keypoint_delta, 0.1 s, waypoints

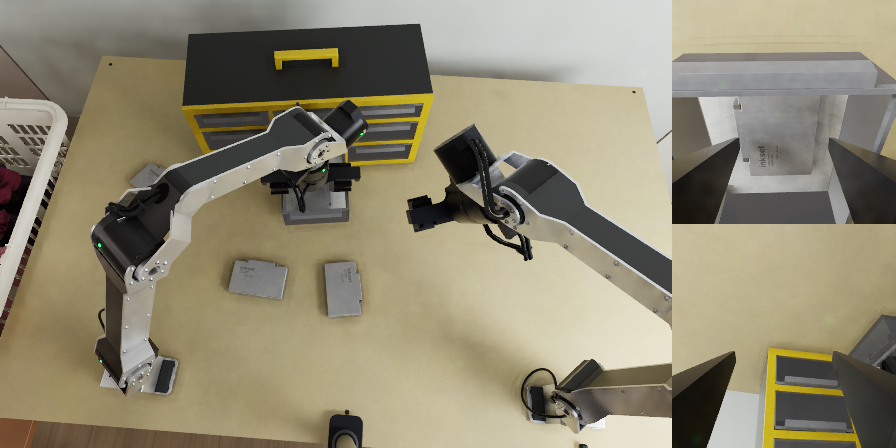R 176 654 315, -11 91 40, -97 0 -26, 77. L -44 738 392, -4 97 24, -100 -3 -6, 67. Camera 794, 0 92 40, 100 0 0

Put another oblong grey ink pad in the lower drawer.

R476509493490501509490502481 L476451491498501502507498503
